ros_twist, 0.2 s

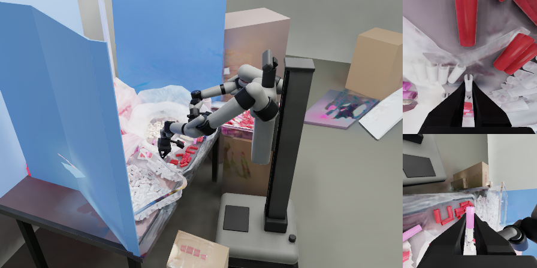R 349 -113 132, -15 80 -58, 22 60 77, 14. L 523 -16 13, 19 7 -98, -33 95 0, 13. Camera 78 1514 1246, 12 -82 -56, -99 -14 0

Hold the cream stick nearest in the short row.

right_twist: {linear: {x: 0.000, y: 0.000, z: 0.000}, angular: {x: 0.00, y: 0.00, z: 0.00}}
right_gripper: {position: 0.000}
left_twist: {linear: {x: -0.006, y: 0.000, z: 0.063}, angular: {x: -0.01, y: -0.02, z: -0.01}}
left_gripper: {position: 0.000}
